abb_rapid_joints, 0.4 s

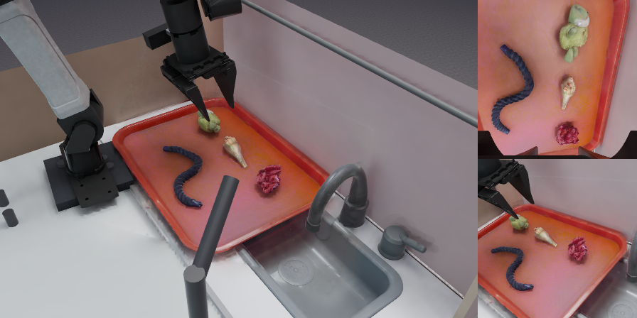R joints -15 72 58 -65 0 -110, 234 -102 140, 19 -4 -98, 98 10 18, 49. Camera -44 -704 557, 36 69 -63, 88 -47 0
MoveAbsJ [-14.5,72.0,58.4,-65.4,-0.3,-110.1], vmax, fine, tool0;
g_MoveTo 48.9;

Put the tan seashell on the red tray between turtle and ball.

Stop;
